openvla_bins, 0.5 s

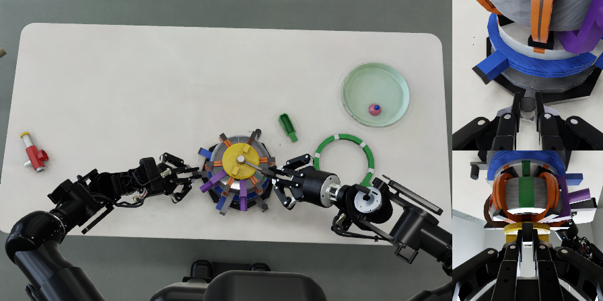R 109 56 1167, -69 -18 70, -44 87 -20, 14. L -83 61 1329, 77 -12 63, 30 93 -20, 18. Camera 1358, 0 -21 -98

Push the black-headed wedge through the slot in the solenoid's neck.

118 123 129 128 128 128 0 128 128 128 128 128 128 52
